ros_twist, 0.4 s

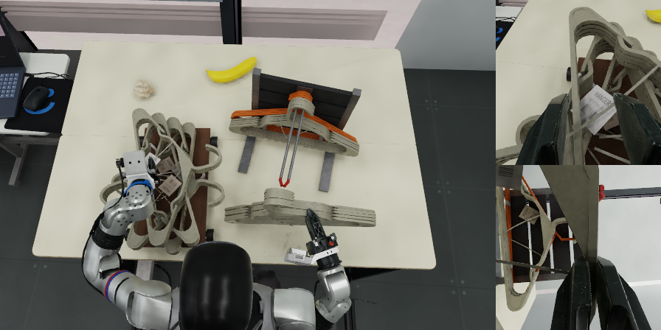R 211 -188 260, 94 33 7, -5 -7 100, 5. L 354 229 223, 85 20 -49, 19 -98 -8, 35. Camera -11 -45 1102, 38 0 -93, 1 -100 0

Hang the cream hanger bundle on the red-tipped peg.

right_twist: {linear: {x: 0.018, y: 0.003, z: -0.031}, angular: {x: -0.03, y: 0.00, z: -0.10}}
right_gripper: {position: 0.000}
left_twist: {linear: {x: -0.006, y: 0.018, z: -0.011}, angular: {x: -0.12, y: 0.06, z: 0.08}}
left_gripper: {position: 0.036}
